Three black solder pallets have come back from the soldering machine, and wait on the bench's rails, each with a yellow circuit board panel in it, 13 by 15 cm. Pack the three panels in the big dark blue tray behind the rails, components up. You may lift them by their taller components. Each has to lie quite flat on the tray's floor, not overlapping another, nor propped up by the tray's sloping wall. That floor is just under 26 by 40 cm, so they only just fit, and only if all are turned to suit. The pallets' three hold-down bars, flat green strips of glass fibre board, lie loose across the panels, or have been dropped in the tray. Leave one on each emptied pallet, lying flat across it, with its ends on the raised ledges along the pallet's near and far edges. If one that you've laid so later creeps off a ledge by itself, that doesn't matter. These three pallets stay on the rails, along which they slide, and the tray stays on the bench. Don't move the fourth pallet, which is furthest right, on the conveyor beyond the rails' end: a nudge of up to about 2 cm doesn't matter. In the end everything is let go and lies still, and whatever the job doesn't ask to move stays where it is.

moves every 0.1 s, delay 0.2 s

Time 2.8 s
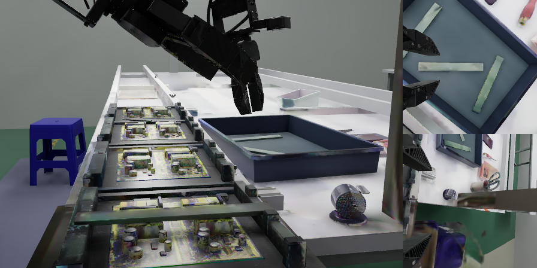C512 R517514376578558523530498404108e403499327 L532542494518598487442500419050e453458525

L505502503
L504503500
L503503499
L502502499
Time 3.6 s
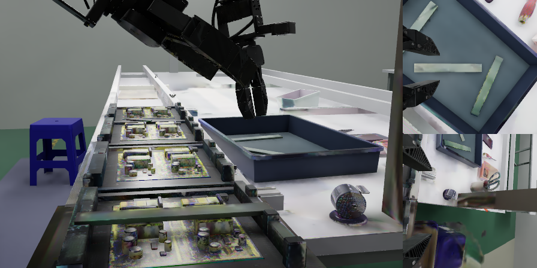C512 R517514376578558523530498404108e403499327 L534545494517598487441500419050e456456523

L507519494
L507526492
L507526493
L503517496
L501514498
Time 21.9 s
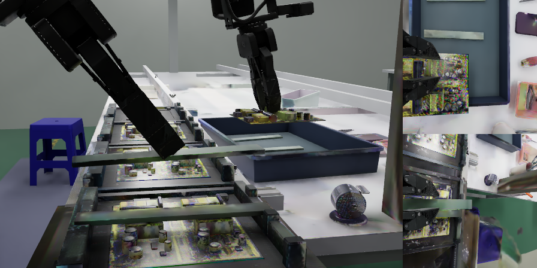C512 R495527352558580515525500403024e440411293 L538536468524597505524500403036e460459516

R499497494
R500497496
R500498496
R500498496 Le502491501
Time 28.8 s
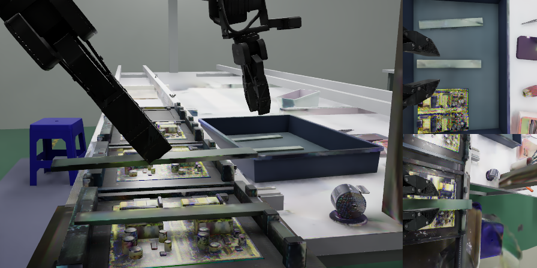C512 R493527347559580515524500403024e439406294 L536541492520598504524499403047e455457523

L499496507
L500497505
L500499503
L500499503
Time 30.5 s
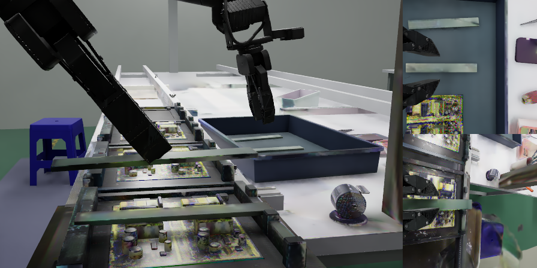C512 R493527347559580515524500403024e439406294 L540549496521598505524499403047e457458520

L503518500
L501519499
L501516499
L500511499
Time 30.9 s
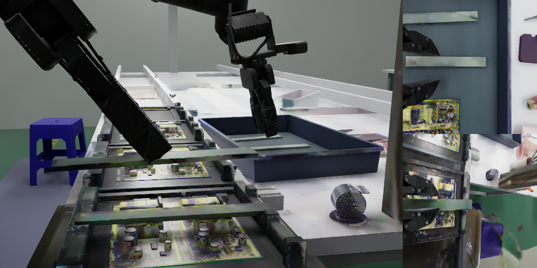C512 R493527347559580515524500403024e439406294 L542556497521598505525499403047e460460516

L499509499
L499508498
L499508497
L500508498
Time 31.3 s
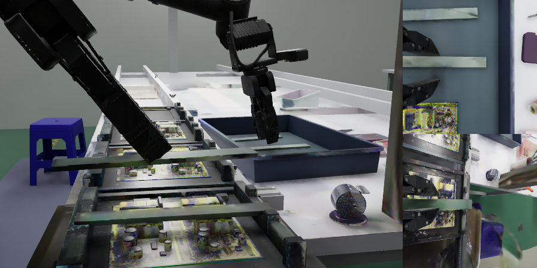C512 R493527347559580515524500403024e439406294 L542559497521598505525500403047e461462514

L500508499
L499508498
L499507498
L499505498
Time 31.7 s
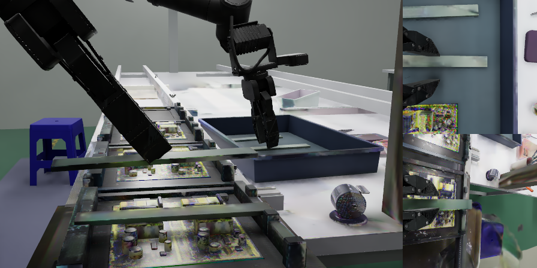C512 R493527347559580515524500403024e439406294 L543562497521598505525500403047e461462513

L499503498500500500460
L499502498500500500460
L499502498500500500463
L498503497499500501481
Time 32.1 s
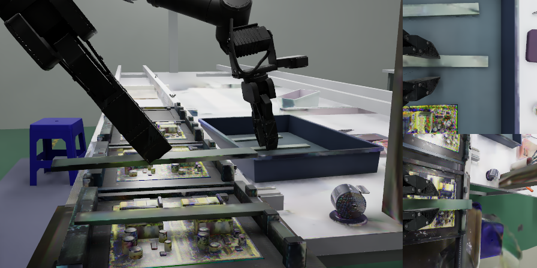C512 R493527347559580515524500403024e439406294 L543563497521598505525500403028e462463512

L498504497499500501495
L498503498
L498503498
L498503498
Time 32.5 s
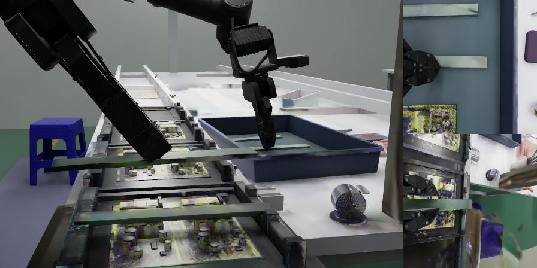C512 R493527347559580515524500403024e439406294 L543563497521598505525499403000e462463512

L498503498
L498503498
L498503498
L497503498
L498503498
L498503498
L497503498
L498503498
L498503498
L497503499
L497503499
L497503498
L497503499
L499494500500500501514
L500486502500500501510
L507483507500500499529
L513483512500499498522
L513485512501499499533
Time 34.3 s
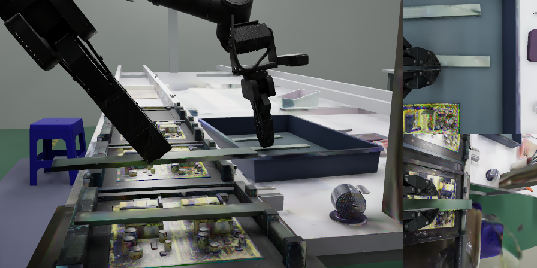C512 R493527347559580515524500403024e439406294 L542561497519598504525500403012e462462512

L513486510501499499523
L509491505500500499514
L504495503500500500505
L502497501
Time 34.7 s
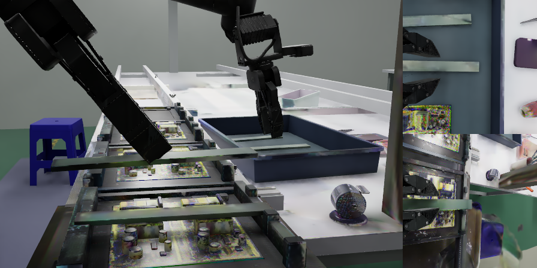C512 R493527347559580515524500403024e439406294 L546556501520598505526499403045e464459511

L503496500
L503497500
L502497500
L502497500
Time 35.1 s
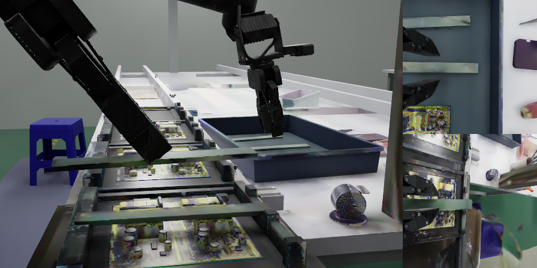C512 R493527347559580515524500403024e439406294 L546556501519598505526500403048e465458510

L502498500
hold
hold
hold
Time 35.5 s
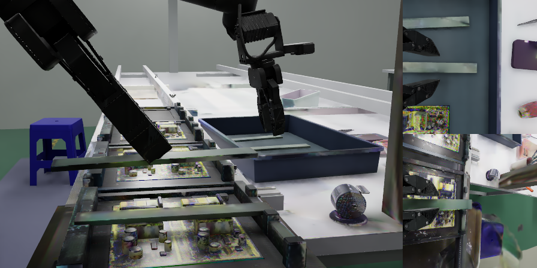C512 R493527347559580515524500403024e439406294 L547555501520598505526500403048e465458510

L501507500
L501512501
L499514502501501500500
L499513502
L499508501
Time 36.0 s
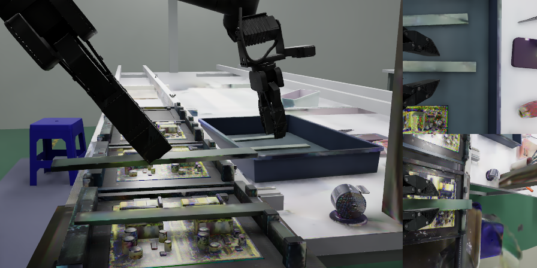C512 R493527347559579515524500403024e439406294 L547558501520598505525499403048e466459508

L499506501
L499507501
L499508501
L498508501
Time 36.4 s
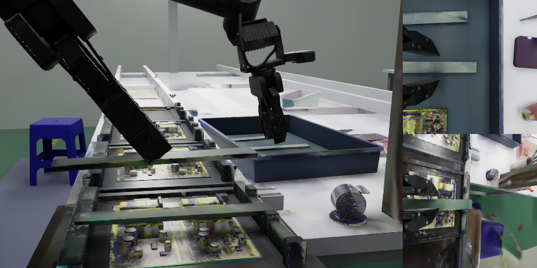C512 R493527347559579515524500403024e439406294 L548560501521598505525500403048e466460506

L499507501
L499507501
L499505501
L498503501500500500460
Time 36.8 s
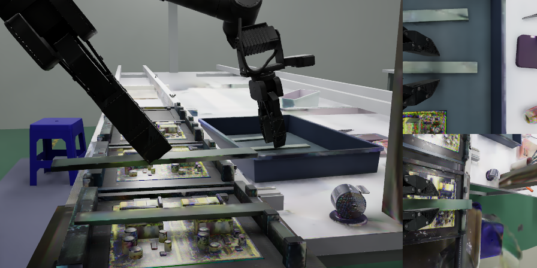C512 R493527347559579515524500403024e439406294 L548563501520598505524500403048e467461505

L499502501500500500460
L499502502500500500462
L499502502500500500477
L499502502500500501477
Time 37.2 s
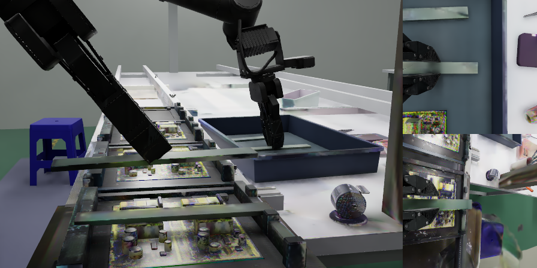C512 R493527347559579515524500403024e439406294 L548563501521598504524499403023e467461505

L499502501500500501477
L498502501
L498502501
L498501501
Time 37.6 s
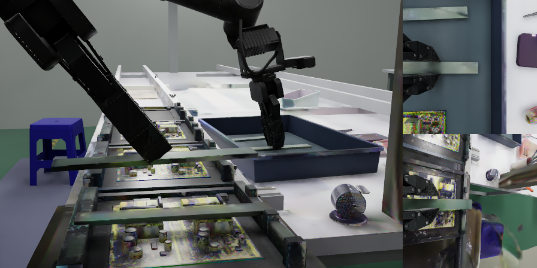C512 R493527347559579515524500403024e439406294 L548563501520598504524499403024e467461504

L498501501
L498501501
L499501501
hold
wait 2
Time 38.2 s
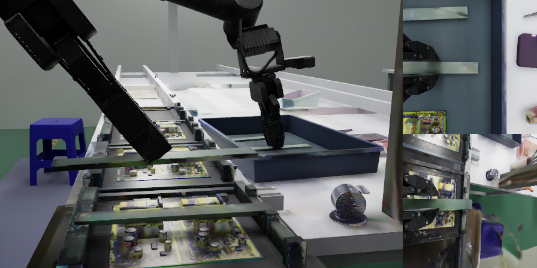C512 R493527347559579515524500403024e439406294 L548563501520598504524499403024e467461504

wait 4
L499489500
L499476500
L504465499
L507460497
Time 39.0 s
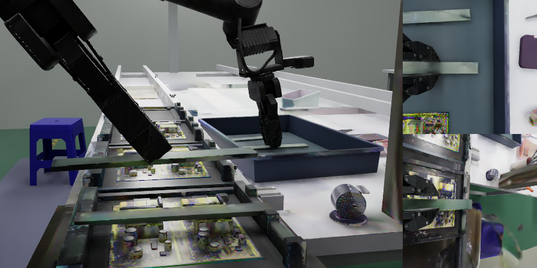C512 R493527347559579515524500403024e439406294 L546562502519598505524501403024e466460506

L501460499
L496460501
L490463504
L487465503e478498527
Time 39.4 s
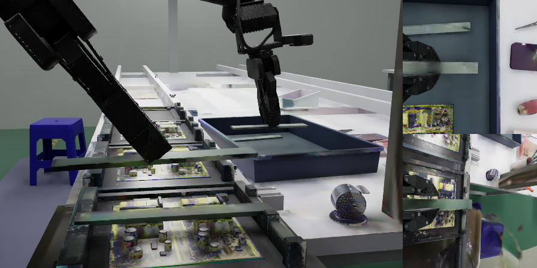C512 R493527347559579515524500403024e439406294 L544548503518598505525500403024e463456514

L482470506e475500527
L478476504
L474484508
L472489508
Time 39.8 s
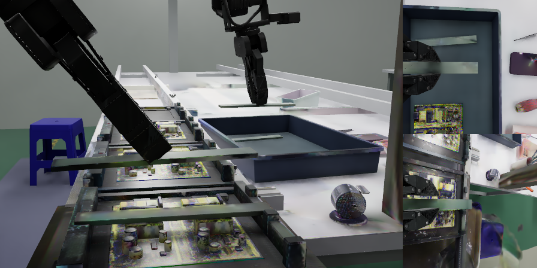C512 R493527347559579515524500403024e439406294 L536537505519598505524500403024e453454526

L470494509
L470496509
L469496510
L469496510
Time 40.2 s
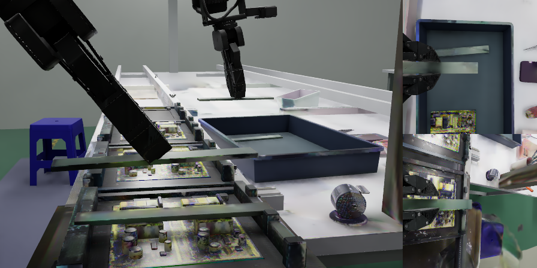C512 R493527347559579515524500403024e439406294 L523534510519598505524500403024e441453535

L470496509
L470496509
L470496509e467496511
L470496510e467495510
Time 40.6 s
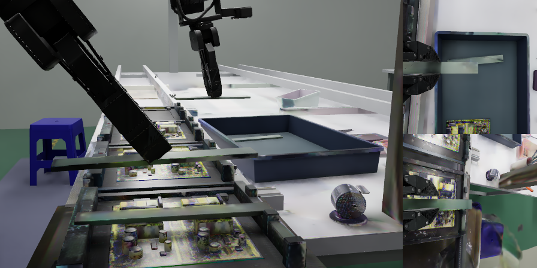C512 R493527347559579515524500403024e439406294 L509534514519598504524500403024e428451542

L469497510
L469497511
L470496510
L470496510
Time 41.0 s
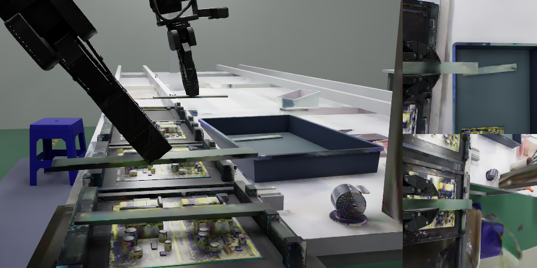C512 R493527347559579515524500403024e439406294 L496534519519598504524499403024e414448546

L470497510
L471497510
L482498506
L486498505
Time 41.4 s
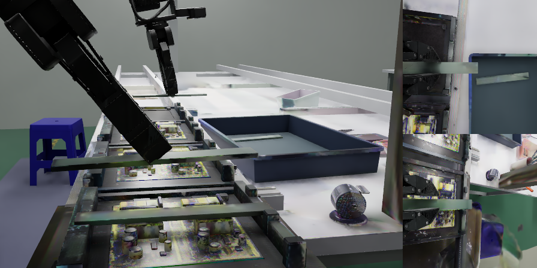C512 R493527347559579515524500403024e439406294 L482533524519598504524499403024e402441548

L485497504
L485497506
L489498504
L492498503
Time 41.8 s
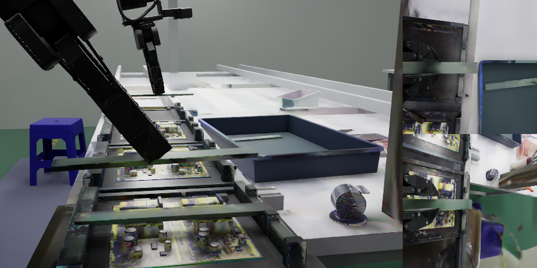C512 R493527347559579515524500403024e439406294 L474533526519598504524500403024e394437547

L494498502
L496497502
L497497501
L498498501
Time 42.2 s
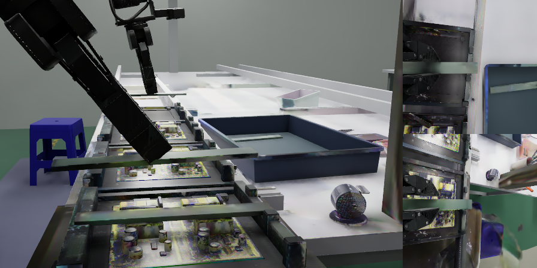C512 R493527347559579515524500403024e439406294 L470533528519598504524500403024e390434547

L498498501
L498498501
L498498501
L500498500
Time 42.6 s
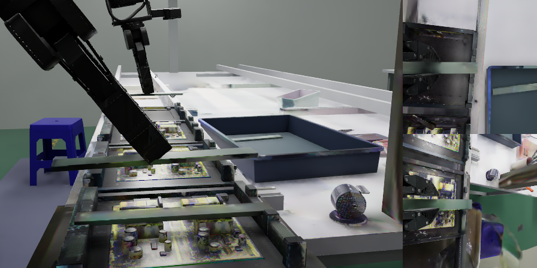C512 R493527347559579515524500403024e439406294 L468533529519598504524500403024e389433546

L502497500
L503497499
L503497499
L504498499
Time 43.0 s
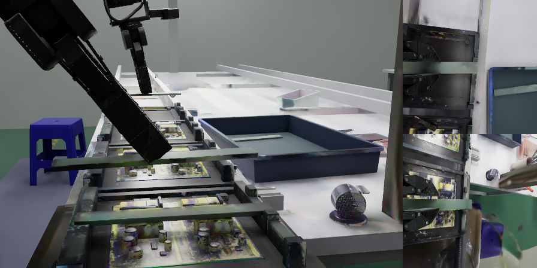C512 R493527347559579515524500403024e439406294 L467533529519598504524500403024e388432546

L504498499
L503498499
L503498499
L502499500
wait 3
L501508499
L501514498
L497514497
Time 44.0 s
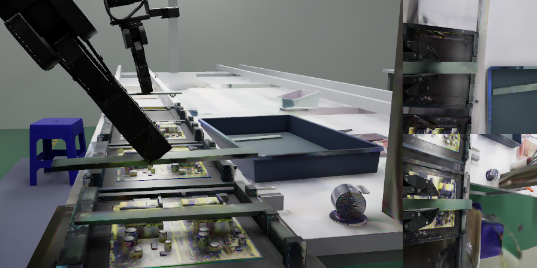C512 R493527347559579515524500403024e439406294 L468533529520598504524499403024e388432546

L497511498
L498511499
L498510499
L497509499
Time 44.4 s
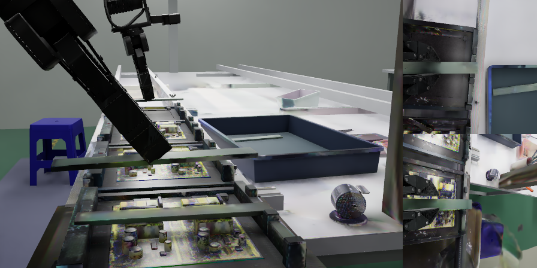C512 R493527347559579515524500403024e439406294 L468537528521598504524499403024e389434547

L498507499
L497505499
L498505500
L498506500
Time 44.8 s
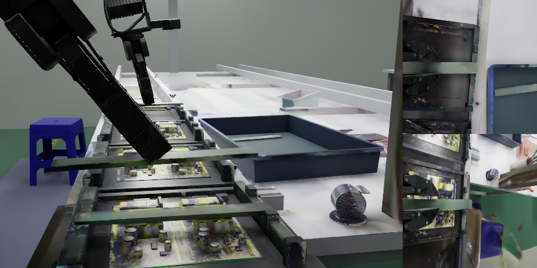C512 R493527347559579515524500403024e439406294 L468540528520598504524499403024e390435547

L498507500
L498505500
L497503500499500501525
L498502500499500500525
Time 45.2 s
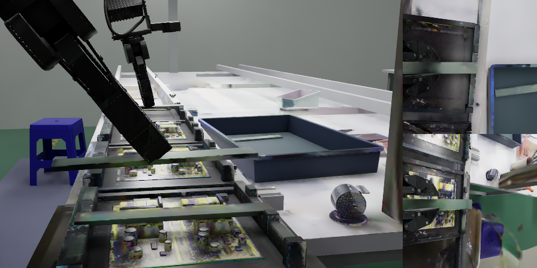C512 R493527347559579515524500403024e439406294 L468542528520598504524499403024e391435547

L498502500500500500522
L497502501501500501509
L496501501
L498501499
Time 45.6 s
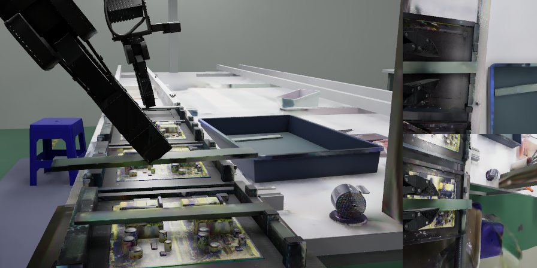C512 R493527347559579515524500403024e439406294 L469542528521598504524499403046e391435547

hold
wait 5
L500488499
L500475498500501500500
L503476493500509498500
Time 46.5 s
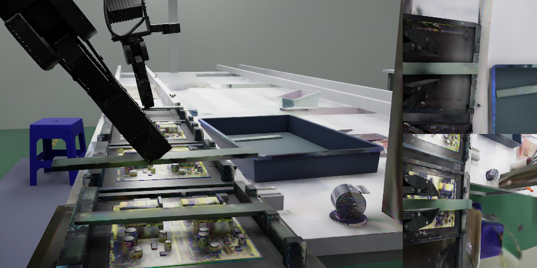C512 R493527347559579515524500403024e439406294 L467542527519598504524499403047e391435547

L504484485500516498500
L502491480500518499500
L504493479500518499500
L503495478500518499500
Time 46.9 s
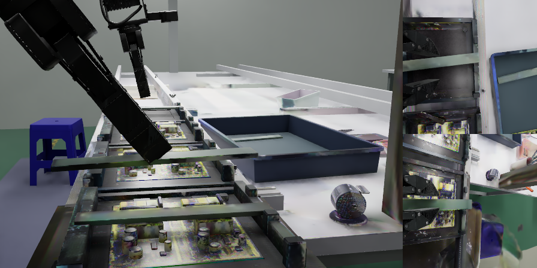C512 R493527347559579515524500403024e439406294 L467535523520598501508499400047e390434547

L503495478499519498500
L502495478499519499500
L503494479500518499500
L504494478500518498500
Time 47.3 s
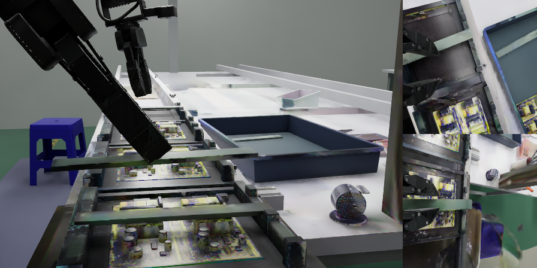C512 R493527347559579515524500403024e439406294 L467534514520598494481498402047e393435547

L503495478500519499500
L502495477500519499500
L503494477500518498500
L502494478500518499500
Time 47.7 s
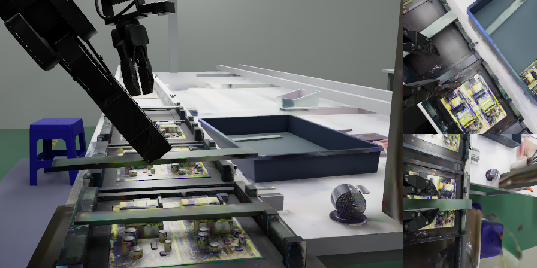C512 R493527347559579515524500403024e439406294 L467532505518598489455498411047e397438548

L502495478499519499500
L502495478499519499500
L501495478500519499500
L502495478500519499500
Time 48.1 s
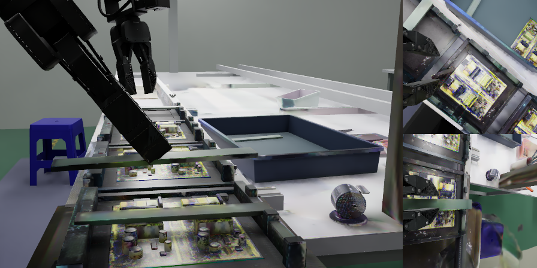C512 R493527347559579515524500403024e439406294 L467531496515597483432498426047e402440548

L501495477500518499500
L500496477500518499500
L500496478499519499500
L499497487499511499500
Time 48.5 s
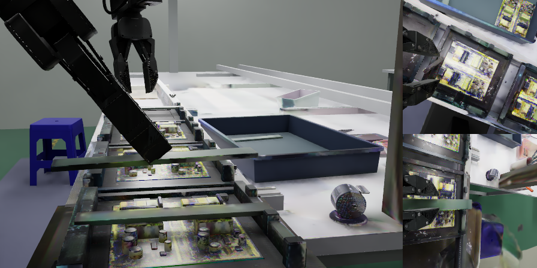C512 R493527347559579515524500403024e439406294 L467529487511597480415499447047e408443547

L499498488500509500500e505508499
L501498487500511500500e508509498
L499498485499511500500
L498499491500507500500
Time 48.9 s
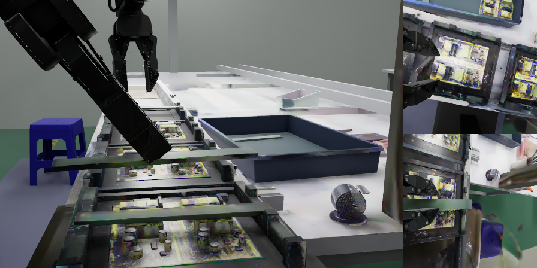C512 R493527347559579515524500403024e439406294 L468528481508597478407499464047e411446547

L500499493500505499500
L501498493500505499500
L500498493500505500500
L500498494500505500500
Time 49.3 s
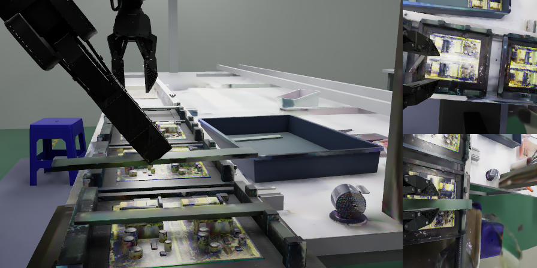C512 R493527347559579515524500403024e439406294 L467528477506597477403499474047e413447546

L501499494499505499500
L501499494499505499500
L500499496500504500500
L500499498
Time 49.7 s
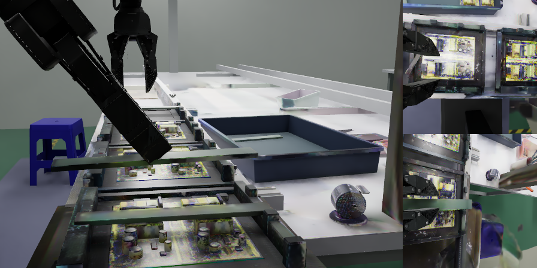C512 R493527347559579515524500403024e439406294 L467528475504597476402500481047e415448546

L501499498
L501499500
hold
hold
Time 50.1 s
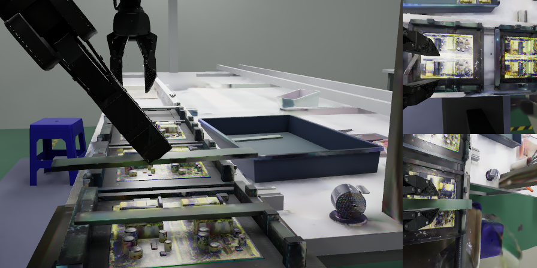C512 R493527347559579515524500403024e439406294 L467528474503597476401500484047e416448546

hold
L502509495
L502519489
L500525486
L499524488
L499519492
L499516495
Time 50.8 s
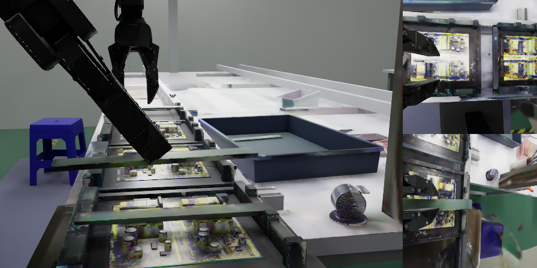C512 R493527347559579515524500403024e439406294 L468534470505597476401501484047e420452544

L499515498
L498513498
L498510498
L499508498
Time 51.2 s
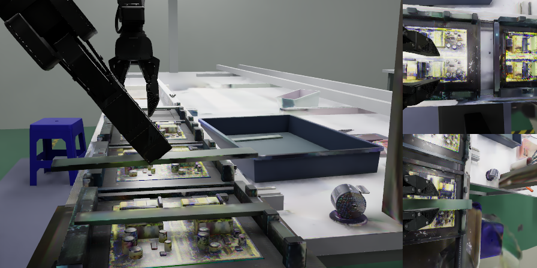C512 R493527347559579515524500403024e439406294 L469541468504597476401500484047e422456543

L499507499
L499506500
L500506499
L500506499
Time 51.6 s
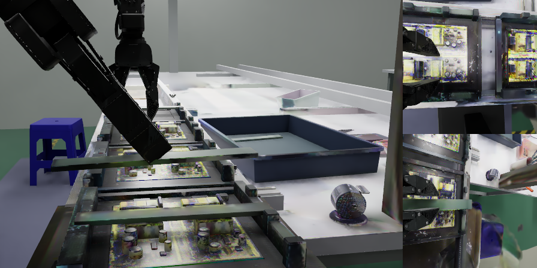C512 R493527347559579515524500403024e439406294 L468544468504597476401500484047e422457542

L499506499
L499505499
L499503499500500500460
L500501499500500500460
